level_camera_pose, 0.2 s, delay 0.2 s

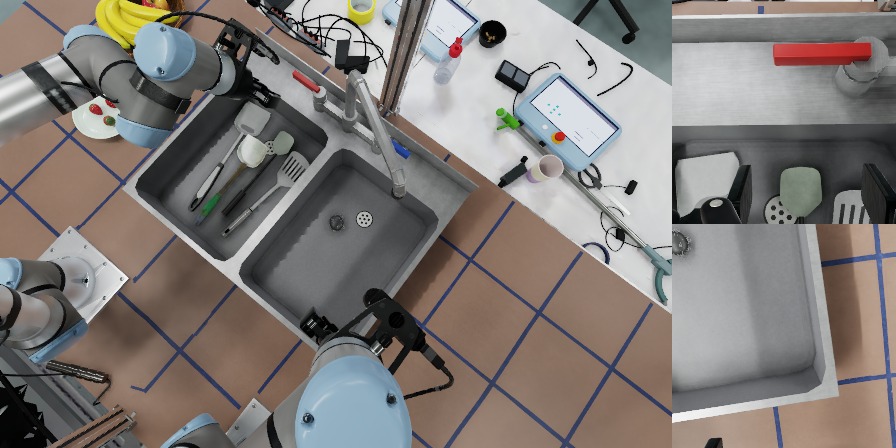R 9 547 -96, -1 100 -1, 70 0 -71, 88. L -165 693 438, 29 89 36, 78 0 -63, 62. Camera 976, -1 98 18, 100 1 0
R502637226499600499570500429088 L459673359529589536578500437062

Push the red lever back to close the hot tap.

R502637226500600499570500429088 L458673359529589536578500437088
